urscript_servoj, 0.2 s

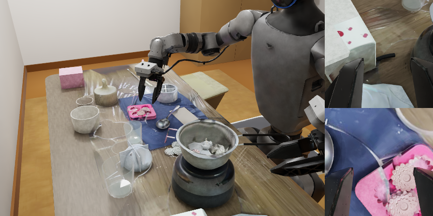R joints -24 -54 1 -3 6 48 63, 289 -244 78, 38 36 -85, 72 -69 3, 39. L joints 17 56 59 -31 -50 54 -46, 231 258 201, 78 -46 -43, -50 -87 2, 31. Camera 528 528 505, -31 -81 -50, -94 35 0
servoj([-0.4116, -0.9443, 0.0097, -0.0480, 0.1015, 0.8389, 1.1021]) # right
rq_move(134) # right
servoj([0.3015, 0.9699, 1.0363, -0.5481, -0.8727, 0.9467, -0.8082]) # left
rq_move(159) # left

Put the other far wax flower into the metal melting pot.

servoj([-0.6961, -0.9304, 0.2880, 0.3346, -0.0121, 0.7978, 1.1667]) # right
rq_move(130) # right
rq_move(156) # left
